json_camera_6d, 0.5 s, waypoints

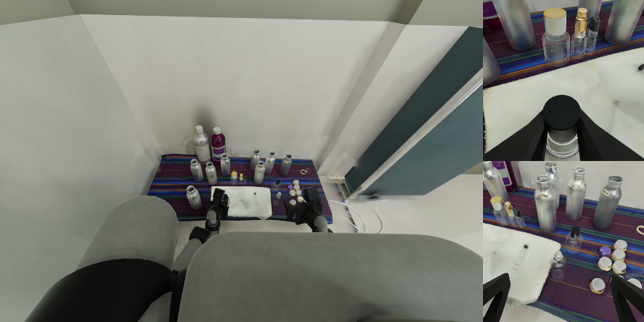R 219 160 633, -25 -34 90, 96 -19 20, 89. L -83 188 780, 31 -35 89, 94 27 -22, 25. Base. Camera 763, 2 -68 -73
{"right": {"position": [0.219, 0.160, 0.633], "rotation": [-0.101, -0.920, -0.380, 0.962, -0.188, 0.200], "gripper": 0.089}, "left": {"position": [-0.083, 0.188, 0.780], "rotation": [0.162, -0.898, -0.408, 0.937, 0.270, -0.222], "gripper": 0.025}, "base": [0.000, 0.000, 0.000]}

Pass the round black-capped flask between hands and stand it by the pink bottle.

{"right": {"position": [0.176, 0.158, 0.648], "rotation": [-0.156, -0.884, -0.440, 0.882, -0.325, 0.341], "gripper": 0.084}, "left": {"position": [-0.065, 0.160, 0.728], "rotation": [0.233, -0.868, -0.438, 0.847, 0.403, -0.347], "gripper": 0.013}, "base": [0.000, 0.000, -0.002]}
